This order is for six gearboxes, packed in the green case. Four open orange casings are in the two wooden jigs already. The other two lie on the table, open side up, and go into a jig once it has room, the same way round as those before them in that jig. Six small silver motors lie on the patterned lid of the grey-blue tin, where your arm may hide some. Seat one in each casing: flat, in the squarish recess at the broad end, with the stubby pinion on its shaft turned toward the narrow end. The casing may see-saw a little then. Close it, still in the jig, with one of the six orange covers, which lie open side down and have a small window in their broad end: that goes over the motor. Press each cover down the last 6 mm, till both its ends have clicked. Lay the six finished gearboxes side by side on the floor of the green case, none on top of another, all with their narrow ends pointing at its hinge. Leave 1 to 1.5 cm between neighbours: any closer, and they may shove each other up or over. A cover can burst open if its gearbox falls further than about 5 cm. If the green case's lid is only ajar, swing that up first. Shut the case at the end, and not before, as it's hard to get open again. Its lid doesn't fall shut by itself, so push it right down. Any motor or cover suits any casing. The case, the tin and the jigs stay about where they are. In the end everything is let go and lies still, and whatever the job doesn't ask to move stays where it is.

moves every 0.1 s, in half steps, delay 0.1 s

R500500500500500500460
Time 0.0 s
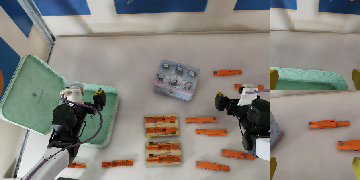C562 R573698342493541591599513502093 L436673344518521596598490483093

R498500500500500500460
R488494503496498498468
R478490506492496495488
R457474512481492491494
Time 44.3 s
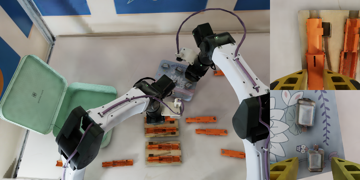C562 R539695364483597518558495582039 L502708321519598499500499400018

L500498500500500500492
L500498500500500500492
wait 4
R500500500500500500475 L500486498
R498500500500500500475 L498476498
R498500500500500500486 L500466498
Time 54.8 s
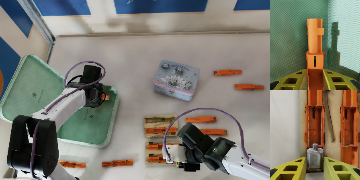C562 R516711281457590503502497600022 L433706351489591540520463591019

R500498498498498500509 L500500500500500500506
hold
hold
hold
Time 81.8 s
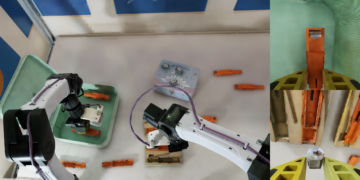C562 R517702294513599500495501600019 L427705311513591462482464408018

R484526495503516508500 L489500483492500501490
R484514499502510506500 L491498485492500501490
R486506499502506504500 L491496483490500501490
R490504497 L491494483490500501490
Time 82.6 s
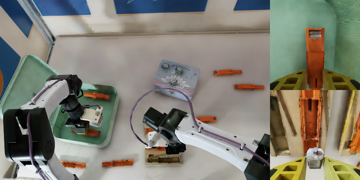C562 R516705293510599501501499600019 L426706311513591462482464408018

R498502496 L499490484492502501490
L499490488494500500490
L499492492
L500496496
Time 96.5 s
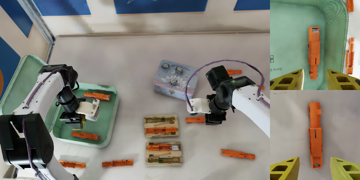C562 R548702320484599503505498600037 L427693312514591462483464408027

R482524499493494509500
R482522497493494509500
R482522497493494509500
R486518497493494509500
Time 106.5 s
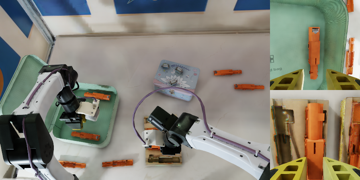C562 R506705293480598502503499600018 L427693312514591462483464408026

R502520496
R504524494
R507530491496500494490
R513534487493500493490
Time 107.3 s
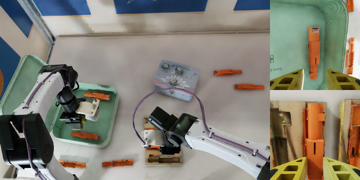C562 R505707294480598503504497600018 L427693312514591462483464408026

R545564464482500475490
R547566462482500475490
R547564462482500475490
R547564462480500476490
R545564462480500478490
R545562462482500477490
R532550471485500483490
R516536481489500491490
R509528485492498495490
R501520490494498498490
R503522490494498498490
R505522488494500496490
R507522487492500497490
R507522487492500497490
R507522487492500497490
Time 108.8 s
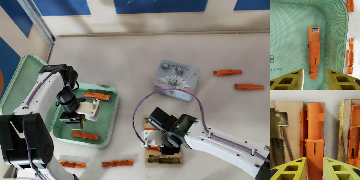C562 R505707294479598504503497600018 L427693312514591462483464408026

R507522487492500497490
R507522487494500496490
R509522489494500495490
R511522489494500495490
R511520489494500495490
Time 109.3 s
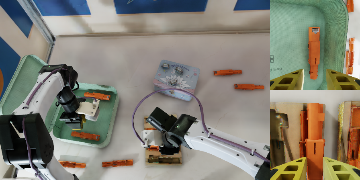C562 R504707294479598503503497600018 L427693312514591462483464408026

R509516489494500495490
R509510491496500496490
R507502491
R507494493
R506488496498500498490
R502480498
R504472494
R505464490496502498490
R507466487
R507468485496502498490
R505478488
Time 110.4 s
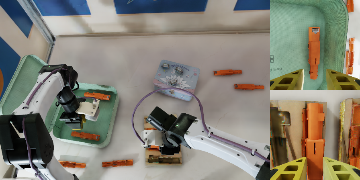C562 R505706293481598502504499600018 L427693312514591462483464408026

R503484490
R503488490
R501492492
R501492490
R503492490
R503492490
R503492492
R503492492
R503492490
R501492492
R503492492
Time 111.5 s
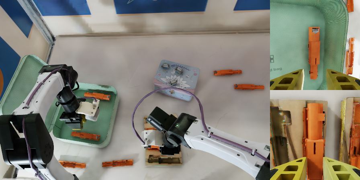C562 R505706293481598502504499600018 L427693312514591462483464408026

R503494492
R504494496
R500490500
R498490502
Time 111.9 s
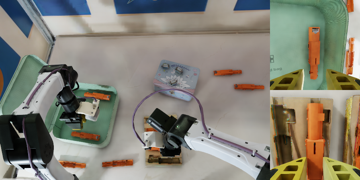C562 R506706292481598500504500600018 L427693312514591462483464408026

R498492504
R498496504
R498496504
R498496504
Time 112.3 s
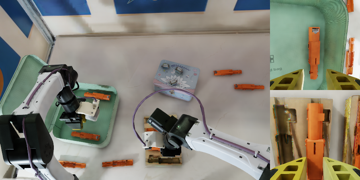C562 R506705292481598501504500600018 L427693312514591462483464408026

R496498504
R496496504
R496496504
R496496504
R496496504
R496498504
R498498504
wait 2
R500502500
R502504500
R502506500
R502510500
R502512500
R502516500
R502518498
R504520498
R506520496
R506520496
R506520496
R506520496
R506520496
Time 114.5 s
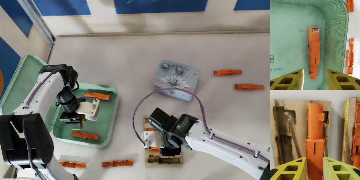C562 R506706292480598501504500600018 L427693312514591462483464408026

R504516496
R500510500
R500506500
R500506500
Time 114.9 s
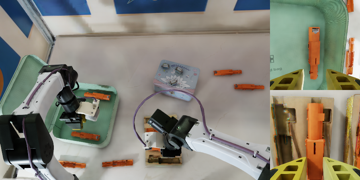C562 R506707292480598501504500600018 L427693312514591462483464408026

R502506498
R502504498
R502504498
R502504498
R502504498
R502504500
hold
R502504500
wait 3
R500504500
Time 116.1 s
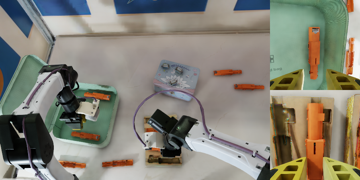C562 R506707292480598501504500600018 L427693312514591462483464408026

R498504502
R498506504
R504512500498500498490
R510518497496500496490
R519530490493500491490
R529542484491500485490
R537548481490500481490
R540548479488500479490
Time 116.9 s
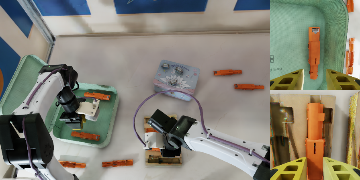C562 R506709292481598500504501600018 L427693312514591462483464408026

R540548479488500479490
R540548479490500479490
R540548479490500479490
R540548479490500479490
R538546479490500481490
R537544481490500481490
R521530488495500488490
R506518498498500496490
R500510502500500500490
R494504504502500502490
R496506504
R496506504
R496506504
R496506502
R496506504
R496506504
R496506502
R496506504
R496502502
R496498504
R496498504502500502515
R496500504500500502515
R496500502500500502511
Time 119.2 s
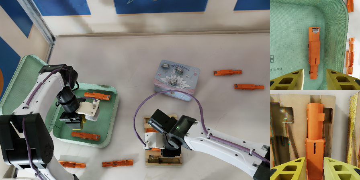C562 R506709292481598500504501600031 L427693312514591462483464408026

R496498502
R496496504
R496496504
R498496504
R498496504
R500484500500500500500
R504472498500500498500
R504446498500500498513 L500498500500500500507
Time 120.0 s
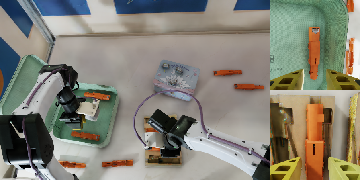C562 R506709292480598499504501600031 L427693312514591462483464408026

R504422500500500498513 L502498500500500500507
R507424511502502500508 L518496495502500500500
R514436521502506500500 L535492491504500500500
R528448554504516502500 L573486480510496499500
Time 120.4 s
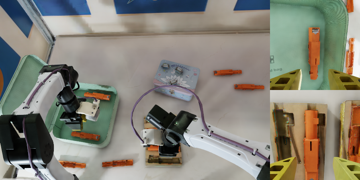C562 R505703294481598499505502600044 L428693312513591461482464409032

R533450586506522505500 L602478476516492497500
R536450622509530509500 L632472471520488496500
R537454639509532509500 L648472474524484494500
R538466645505534510500 L656480473523478492500
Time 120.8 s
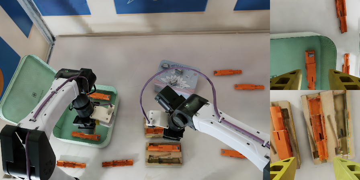C562 R511695313476597509522497597044 L446689306510594469479471407032

R538472643503534510500 L657488475523474492500
R535470642503534512500 L659504479523472490500
R534468644503534514500 L661516483523472490500
R532466642501536514500 L663530485523470488500
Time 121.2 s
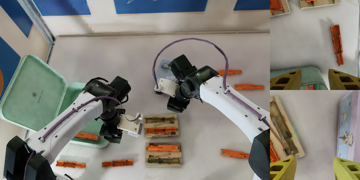C562 R517692339472594518541494591044 L470688297511597479481481404032

R533468640499536516500 L664538489525470488500
R530474622497536516500 L656546495525472490500
R527480606495532516500 L649552504525472492500
R518490571493526513500 L624546516523476492500
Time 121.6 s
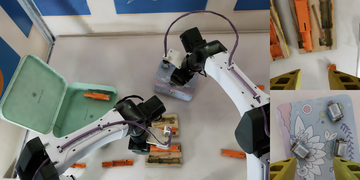C562 R523687364469591528557495582044 L492694289513598487486489402032

R510500547491520511500 L607532528523478488500
R503514516491514507500 L581524538521482486500
R500522502490508505500 L561522537517486487500
R498518496492506503500 L547516534515490487500
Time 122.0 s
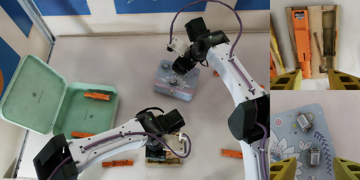C562 R524687371467590529563498578044 L500700288514599493492494401032

R498518496494504502500 L539510531513492489500
R500518496494504500500 L532508525511494491500
R500516496494504500500 L528510522509496493500
R500510500496504500500 L526510520507498493500
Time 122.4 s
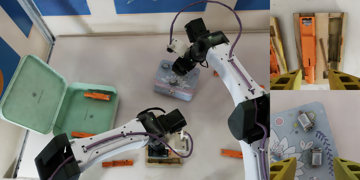C562 R524688370467590528563499578044 L502700290516599495494496400032

R500510500496504500500 L526510520507498493500
R500510500496504500500 L524508518507498493500
R500508500 L519504515506498496500
L513498509
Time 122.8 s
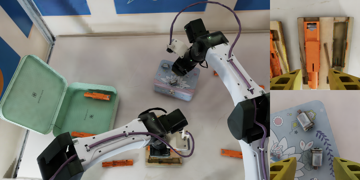C562 R524690370467591527564500577044 L504701291518598498495499400032

L508498505
L506494504
R500496500 L504494502
L504494502
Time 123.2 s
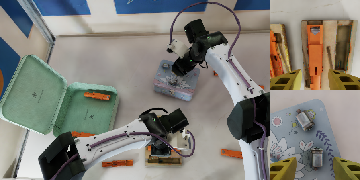C562 R524690370467591527564501576044 L505701292518598498495499400032

hold
R500496500
hold
L496502498
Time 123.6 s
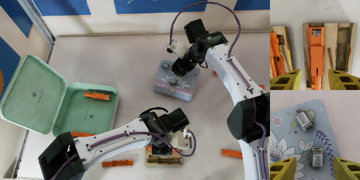C562 R524690370467591527564501576044 L506701292519598499495500400032

L496502498
L496502498
L496502498
L496502498
L496502498
L498502498
hold
R502504500500502500500 L498504498
R504508502500504500500 L498508498
R506514502 L498516496
R506520502500506500500 L496526494
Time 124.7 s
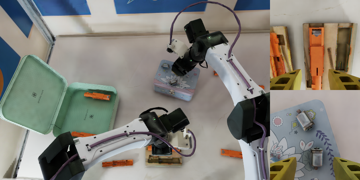C562 R524690370467591527565501576044 L506701292519598499495500400032

R506524502 L496534494
R504518504504504502500 L496540494
R503508508506504502500 L498536496
R503500510508504501500 L500532498
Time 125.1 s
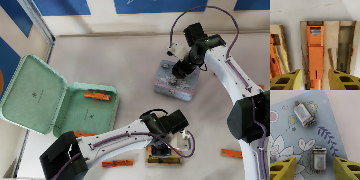C562 R525696369468592524565503576044 L505705292518598498495499400032

R503492512510504503500 L500522498
R503494510508502501500 L500516498
R504490506508502501500 L500512496
R504490502 L498512496
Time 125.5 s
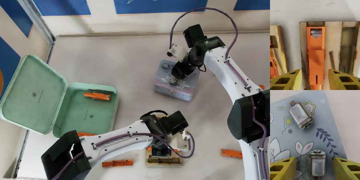C562 R525696370468591526566502575044 L505706292518598499495500400032

R504490502 L498512496
R506490498 L496512496
R506490498 L496510496
R506490498 L498506496
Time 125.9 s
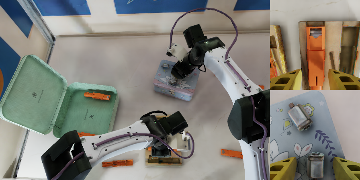C562 R524696370467591527566501575044 L505707292518598499495499400032

R506490498
R506490498
R506490498
R504490498
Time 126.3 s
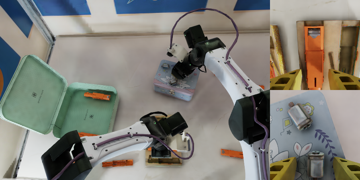C562 R525696370467590527566501575044 L505708292519598499495500400032

R502492498
R502492500
R500492500
R500492500
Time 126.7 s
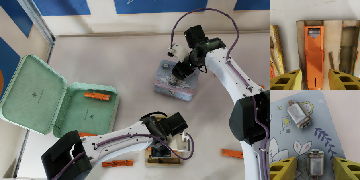C562 R525696370467591527566501575044 L505708292518598499495500400032

R500492500
R500492502
R500492502
R500494504
R498496504
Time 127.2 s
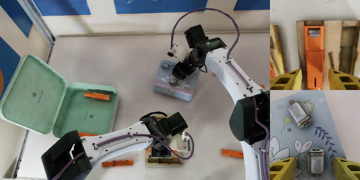C562 R525696370468591527566501575044 L505708291518598499495500400032

R498496504
R498496504
R498496504
R498496502
R498496502
R498496502
R498496502 L500500500500500500476
R498496502 L500500500500500500476
R498496502 L500500500500500500487
R498496502 L500500500500500500491
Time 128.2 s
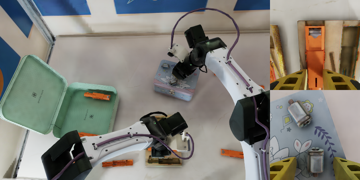C562 R525696370468591527566501575044 L505708292518598499495500400018

R498496502 L500500500500500500491
R498496502 L500500500500500500491
R498496502
hold
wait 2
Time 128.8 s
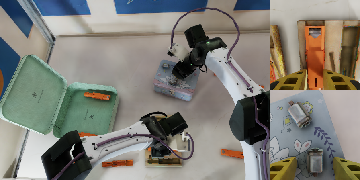C562 R525695370468591528566501575044 L505708292518598499495500400018

L498490500
L498480498
L498470498
L498460500
L496434498498500502490
L496408498
L492402503
L484410503
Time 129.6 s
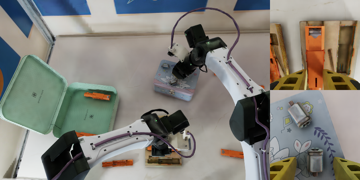C562 R525695370468591528566501575044 L505702292516599498495499400018

L455428520500502498490
L435438537502506498490
R500502502500500500469 L405440564502508496490
R500500502500500500469 L380442578502512496490
